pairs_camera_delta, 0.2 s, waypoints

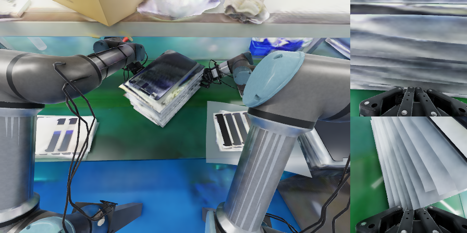R 118 -210 845, -80 24 55, -37 -92 -13, 0. L -151 -194 833, 60 71 38, -58 71 -40, 0. Camera 654, 1 -50 -87

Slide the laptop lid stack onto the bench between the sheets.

R: position x=+4 y=+19 z=-14 rotation rx=-1.0 ry=+0.7 rz=+1.3 | L: position x=+6 y=+9 z=-8 rotation rx=+0.0 ry=+0.3 rz=+0.7
